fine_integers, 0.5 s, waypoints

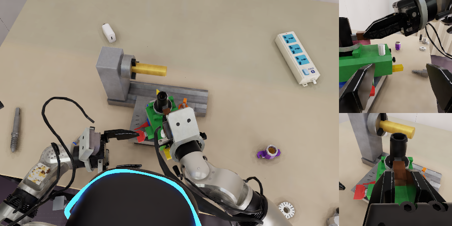R 312 40 153, 75 57 -34, 61 -79 0, 16. L 226 93 129, 39 -92 -1, -92 -39 2, 70. Camera 46 -38 710, 44 13 -89, 28 -96 0
31227,3987,15347,-21860,-7462,-15340,1597,22614,9280,12927,15104,-9745,14802,6954

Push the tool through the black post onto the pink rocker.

32167,4289,15321,-21930,-7404,-15450,0,22607,9260,12925,15100,-9738,14791,6989
